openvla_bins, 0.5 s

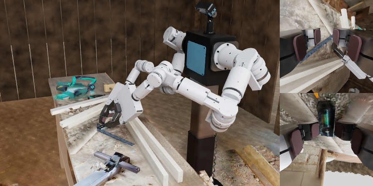R -223 200 1954, -50 86 -13, 70 31 -64, 37. L -160 145 1658, -50 45 74, -26 -89 37, 41. Camera 878, 0 -94 -34

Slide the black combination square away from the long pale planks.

129 127 128 128 130 129 93 128 128 128 128 128 128 101
